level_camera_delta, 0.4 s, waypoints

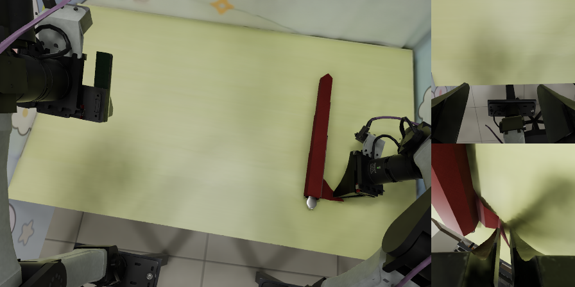R 306 786 130, -49 87 4, 86 49 -12, 11. L -224 493 232, 10 88 46, 98 -1 -20, 87. Camera 802, 0 95 31, 100 0 0

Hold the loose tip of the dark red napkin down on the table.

R492500502501500501499 L500500500
